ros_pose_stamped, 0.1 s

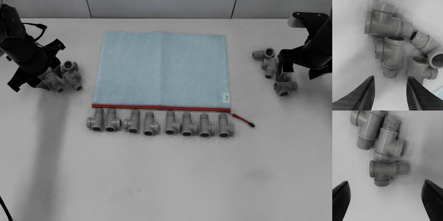R 468 -302 74, 7 11 -99, 7 -99 -11, 75. L 451 279 55, 9 -12 -99, 74 -66 14, 34. Camera 38 -5 703, 46 1 -89, 2 -100 0
right_pose: {position: {x: 0.4680, y: -0.3016, z: 0.0741}, orientation: {x: -0.997, y: -0.035, z: -0.039, w: 0.055}}
right_gripper: {position: 0.0751}
left_pose: {position: {x: 0.4511, y: 0.2790, z: 0.0548}, orientation: {x: 0.910, y: 0.409, z: 0.015, w: 0.072}}
left_gripper: {position: 0.0338}

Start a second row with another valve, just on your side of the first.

right_pose: {position: {x: 0.4681, y: -0.3015, z: 0.0741}, orientation: {x: -0.997, y: -0.035, z: -0.039, w: 0.056}}
right_gripper: {position: 0.0761}
left_pose: {position: {x: 0.4561, y: 0.2749, z: 0.0187}, orientation: {x: 0.911, y: 0.407, z: 0.017, w: 0.065}}
left_gripper: {position: 0.0331}
